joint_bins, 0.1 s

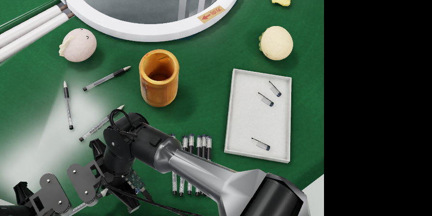R joints 52 120 -94 20 63 -78, 213 91 68, -17 24 -95, -84 -55 1, 14. L joints -24 59 -22 -19 41 46, 149 189 70, 22 -31 -92, 83 56 0, 5. Camera 7 -9 850, 45 -1 -89, 0 -100 2

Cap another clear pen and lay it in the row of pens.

126 126 128 128 131 125 80 128 128 128 128 128 127 0
